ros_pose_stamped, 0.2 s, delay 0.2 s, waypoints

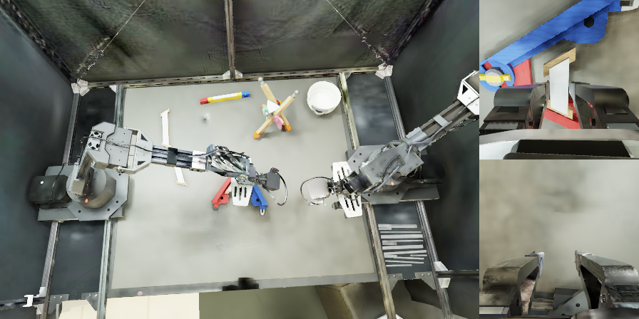R -95 -275 126, -2 17 -98, 100 9 0, 33. L -24 0 37, 0 4 -100, -99 11 0, 19. Camera -283 1 1022, 34 -1 -94, -5 -100 -1
right_pose: {position: {x: -0.0947, y: -0.2747, z: 0.1262}, orientation: {x: -0.671, y: -0.736, z: -0.058, w: 0.065}}
right_gripper: {position: 0.0333}
left_pose: {position: {x: -0.0245, y: -0.0002, z: 0.0371}, orientation: {x: -0.668, y: 0.744, z: 0.012, w: 0.014}}
left_gripper: {position: 0.0191}

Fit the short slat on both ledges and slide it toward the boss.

right_pose: {position: {x: -0.0938, y: -0.2751, z: 0.1256}, orientation: {x: -0.672, y: -0.735, z: -0.058, w: 0.064}}
right_gripper: {position: 0.0341}
left_pose: {position: {x: -0.0263, y: -0.0077, z: 0.0447}, orientation: {x: -0.668, y: 0.744, z: 0.003, w: 0.002}}
left_gripper: {position: 0.0000}
